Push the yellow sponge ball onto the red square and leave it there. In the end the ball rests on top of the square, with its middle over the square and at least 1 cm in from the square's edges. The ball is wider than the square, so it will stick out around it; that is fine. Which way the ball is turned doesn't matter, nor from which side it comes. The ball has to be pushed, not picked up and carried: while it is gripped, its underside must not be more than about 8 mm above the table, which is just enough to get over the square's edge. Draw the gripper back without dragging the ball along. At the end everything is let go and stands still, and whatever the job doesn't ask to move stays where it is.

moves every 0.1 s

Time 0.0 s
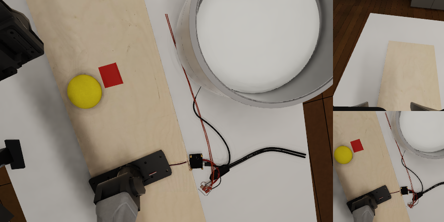C601 R446587262470568567591501541073

R499509493496507501472
R499518486493514501472
R499526479490520502484
R502534474487523501506
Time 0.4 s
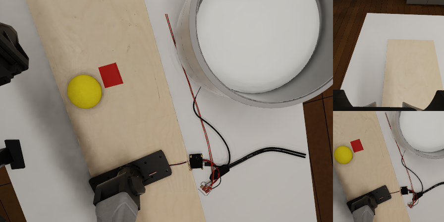C601 R444588258474570567595505531046

R505541473485526501500
R506542474485527501500
R506541474485528501500
R505540474485528500500
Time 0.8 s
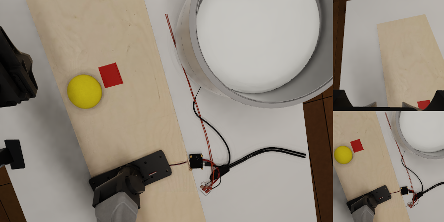C601 R443596250487578561599510508045

R504541475486527500500
R504544476485527500500
R505546474484527499500
R504546474484527499500
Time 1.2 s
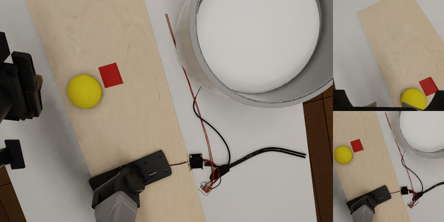C601 R443605243499585553598512482045

R503544473485527500500
R503543473485527500500
R503543472485527499500
R503543472485526499500
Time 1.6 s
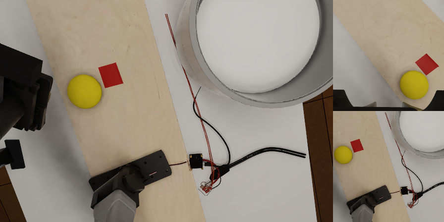C601 R442614237508591541590511458045

R503541472486525499500
R504537473487522499500
R503533475487519499500
R503526479489513499500
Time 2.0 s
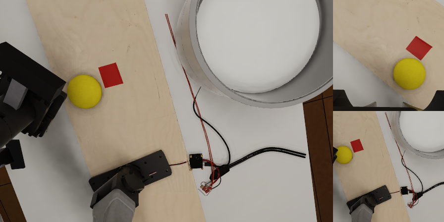C601 R442620232514594531579508439045

R503525480490511498500
R504523480490509498500
R505525478489508498500
R506524478489507498500
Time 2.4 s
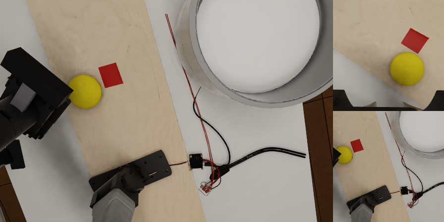C601 R441623230515595527573508432045

R505523479489507497500
R505523479489507497500
R505522479490506497500
R506520481491504497500
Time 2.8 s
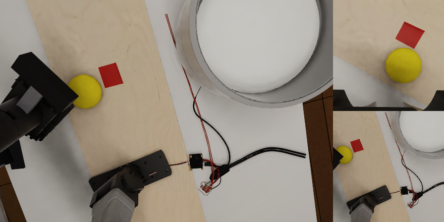C601 R441625228516596523569506428045

R506517483492503497500
R507516485492501497500
R507516485493501496500
R507516485493500496500
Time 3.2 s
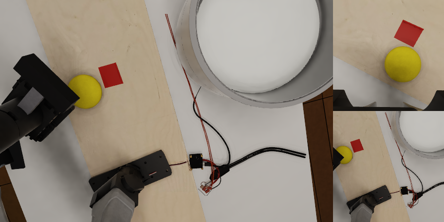C601 R441626228516596521568505427045

R507516485493500496500
R506512488494500497500
R503506493496500498500
R501502497
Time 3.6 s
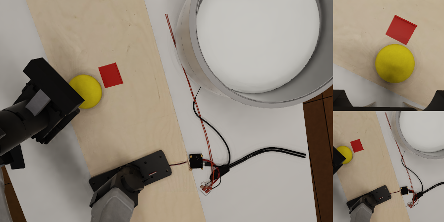C601 R443629225519597516568499426045

hold
hold
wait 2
R503512504500507501500
R507524507499514503500
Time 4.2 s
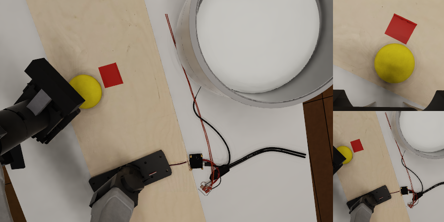C601 R442631225518597515566499425045

R514524510498516503500
R521515513498516502500
R521505517500510502500
R521501518501505501500
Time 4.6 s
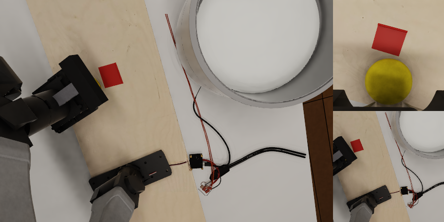C601 R449636229519598510553499415045

R522501516
R523501516
R522501515
R520501513500497500500
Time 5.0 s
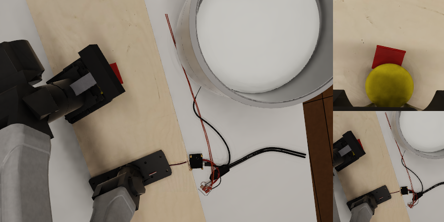C601 R456636233519598510550499414045

R517500511500496500500
R511500508500496500500
R509499508501497501500
R507499510
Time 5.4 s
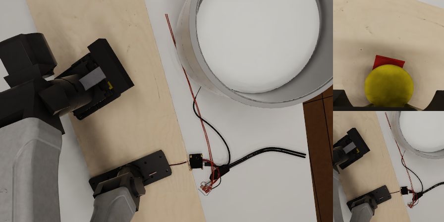C601 R459637235519598509552498414045

R509498510
R509498510
R509498511
R508498511
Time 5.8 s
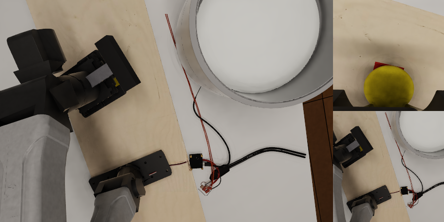C601 R462637235518598508552498414045

R505498510
R503497510
R502497509
R502497509
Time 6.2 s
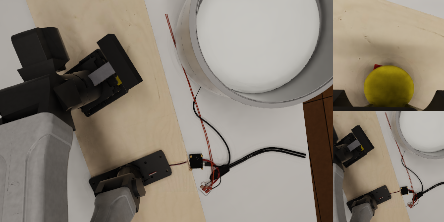C601 R462637236518598508552497415045

R501496510
R501496510
R501497508
R500496508
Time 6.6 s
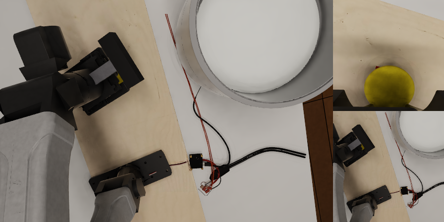C601 R463637237518598509553498415045

R500496506
R499497504
hold
hold
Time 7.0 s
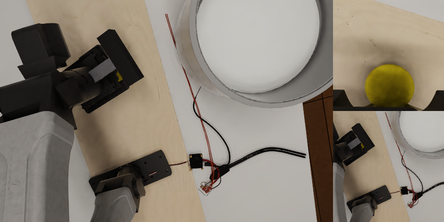C601 R463636238518598510553499415045

hold
R491495495500500500530
R483490490500500500530
R480473488500500500517
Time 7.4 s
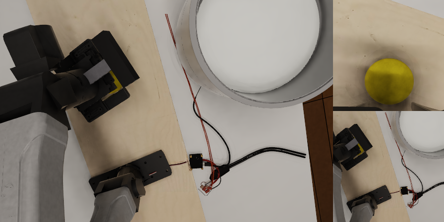C601 R460635235518598508554496416076

R481457490
R483443497505503501500
R483439500507503502500
R488459501506503502500
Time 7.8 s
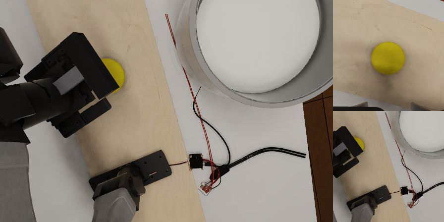C601 R455618233518598508555497416075

R494480501505503501500
R499494497
R500497495
R500497496
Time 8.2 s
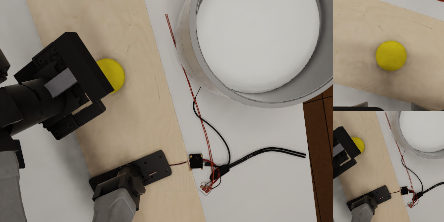C601 R454616234518598509553499415075

R500497496
R501497498
R502498499
R502499499
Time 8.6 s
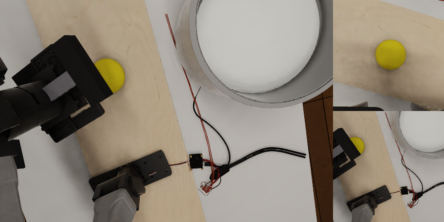C601 R454615233517598510553500415075

R502500499
hold
hold
hold
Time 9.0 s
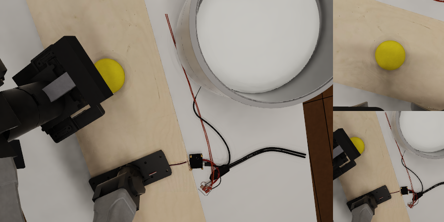C601 R454615233518598511552500415075

hold
hold
hold
hold
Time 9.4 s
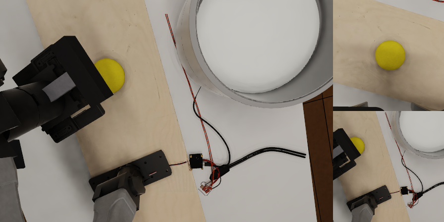C601 R454615233518598511552500415075

hold
hold
hold
hold
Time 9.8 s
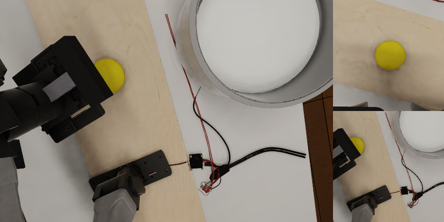C601 R454615233518598511552500415075

hold
hold
hold
hold
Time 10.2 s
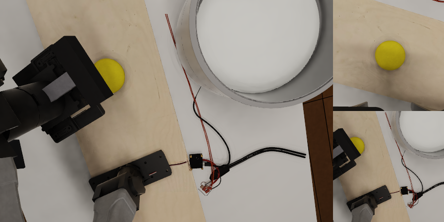C601 R454615233518598511552500415075

done
